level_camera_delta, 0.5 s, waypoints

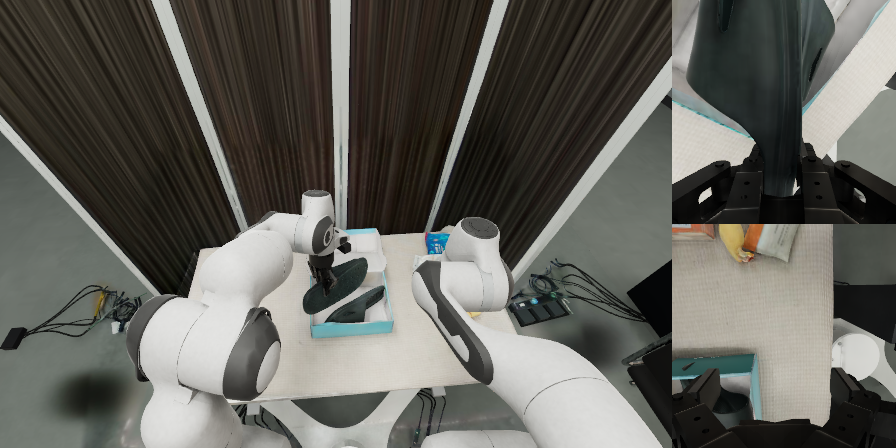R 263 810 401, -2 100 0, 2 0 -100, 83. L -55 896 502, 2 95 -33, 63 -27 -73, 17. Camera 1117, -1 76 65, 100 2 0

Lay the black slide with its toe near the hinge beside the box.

R457520538501486501490 L436482457493476493483
